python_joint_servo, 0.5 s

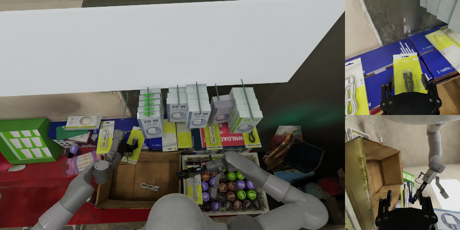R joints 61 70 -81 -116 -23 -52 -1, 260 -19 277, -19 96 -19, 6 20 98, 60. L joints 62 93 -59 -129 -102 30 23, 453 243 277, 76 -29 -59, -35 -93 0, 67. Camera 71 11 1237, 49 -1 -87, -5 -100 -2
right.servo_j([1.066, 1.220, -1.405, -2.030, -0.396, -0.907, -0.024])
right.gripper.move(0.060)
left.servo_j([1.079, 1.621, -1.025, -2.254, -1.786, 0.520, 0.396])
left.gripper.move(0.067)

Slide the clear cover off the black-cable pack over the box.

left.servo_j([1.126, 1.692, -0.990, -2.262, -1.823, 0.430, 0.506])
left.gripper.move(0.068)
